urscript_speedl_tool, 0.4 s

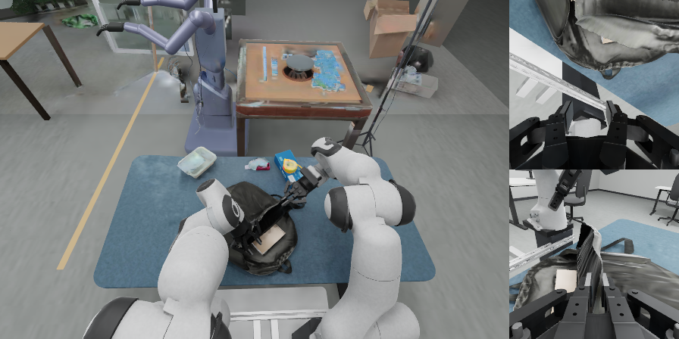R 159 955 582, -78 36 -51, -57 -8 82, 9. L 26 924 367, 48 84 -26, 66 -15 74, 40. Camera 1133, 2 78 62, 100 -3 0

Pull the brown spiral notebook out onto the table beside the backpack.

speedl(in_tool([0.001, -0.001, 0.001, 0.00, -0.01, 0.00]), a=5) # right
rq_move(254) # right
speedl(in_tool([0.041, 0.008, 0.051, -0.18, 0.21, -0.02]), a=5) # left
rq_move(135) # left
